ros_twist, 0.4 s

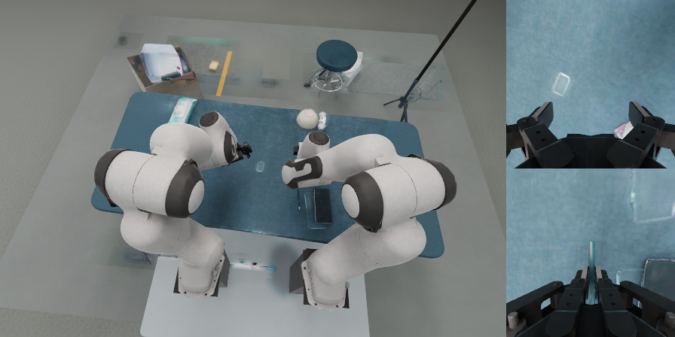R 339 -131 80, -3 5 -100, 7 -100 -6, 6. L 394 138 133, 10 -24 -96, -32 91 -26, 85. Camera -185 33 1168, 46 3 -89, 8 -100 1

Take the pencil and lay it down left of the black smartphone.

right_twist: {linear: {x: -0.022, y: -0.014, z: -0.095}, angular: {x: -0.08, y: -0.03, z: -0.05}}
right_gripper: {position: 0.000}
left_twist: {linear: {x: 0.097, y: 0.163, z: -0.079}, angular: {x: 0.37, y: 0.14, z: 0.07}}
left_gripper: {position: 0.085}
